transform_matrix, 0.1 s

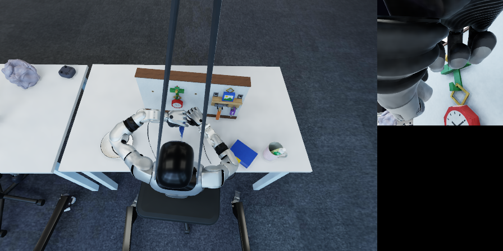R 347 12 179, 11 89 -44, 43 36 83, 29, tips -40 73 130, -38 115 129, -32 75 77, -47 78 73, -57 81 60. L 256 11 233, 7 -19 -98, 4 -98 19, 18, tips 15 82 129, 12 113 129, 14 81 76, 29 84 75, 42 84 66. Camera -196 -47 1057, 48 3 -88, 9 -100 2
right matrix: -0.894 0.434 0.112 0.347 0.285 0.358 0.889 0.012 0.346 0.827 -0.444 0.179; gripper: 0.029; thumb: -0.040 0.073 0.130; index: -0.038 0.115 0.129; middle: -0.032 0.075 0.077; ring: -0.047 0.078 0.073; little: -0.057 0.081 0.060
left matrix: 0.997 0.036 0.073 0.256 0.049 -0.981 -0.189 0.011 0.064 0.192 -0.979 0.233; gripper: 0.018; thumb: 0.015 0.082 0.129; index: 0.012 0.113 0.129; middle: 0.014 0.081 0.076; ring: 0.029 0.084 0.075; little: 0.042 0.084 0.066

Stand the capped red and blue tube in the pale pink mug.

right matrix: -0.890 0.440 0.117 0.348 0.294 0.359 0.886 0.010 0.348 0.823 -0.449 0.179; index: -0.038 0.114 0.129
left matrix: 0.997 0.036 0.073 0.256 0.049 -0.981 -0.190 0.011 0.065 0.193 -0.979 0.233; gripper: 0.000; index: 0.012 0.112 0.129
